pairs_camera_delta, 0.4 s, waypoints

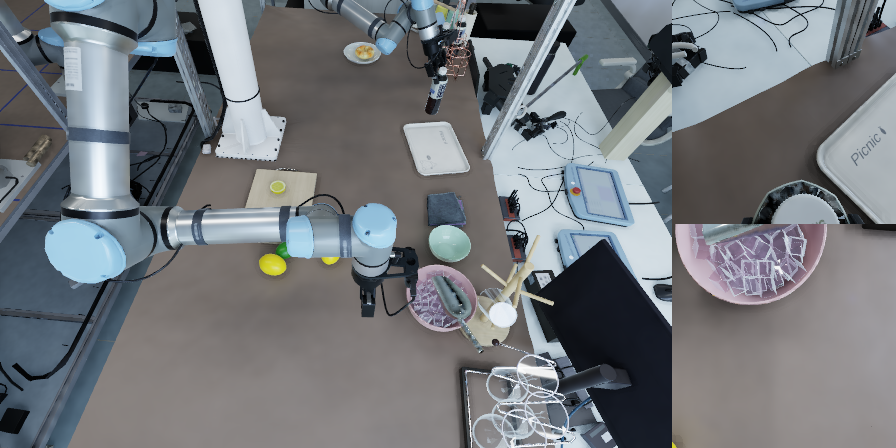R 73 173 847, 1 57 82, -3 82 -57, 88. L 440 -613 1456, 39 73 56, -58 67 -47, 63. Camera 1017, 1 -57 -82

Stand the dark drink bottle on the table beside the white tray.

L: position x=+0 y=+6 z=+8 rotation rx=-0.3 ry=-0.1 rz=+0.0 grip=+24
